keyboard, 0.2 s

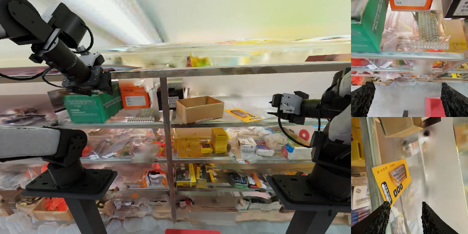R 362 169 484, -41 25 88, 20 -92 35, 39. L -263 79 457, 3 67 74, 100 0 -4, 78. Camera 598, -1 37 93, 100 4 0

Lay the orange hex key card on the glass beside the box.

R> f1 w1
